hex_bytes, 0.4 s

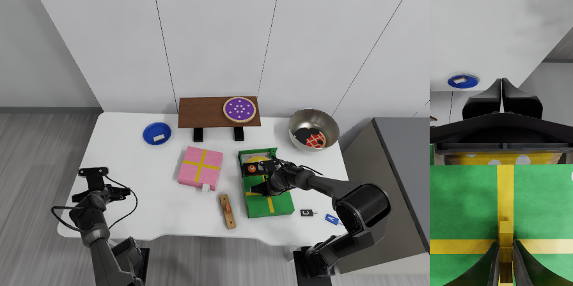R 209 913 372, -2 98 19, 100 0 10, 11. L -355 787 329, -21 79 58, -97 -12 -19, 0. Camera 982, 0 84 55, 100 0 0

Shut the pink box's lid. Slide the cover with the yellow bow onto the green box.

99E80584F800800800FFF80180480180C7FD80BFFF
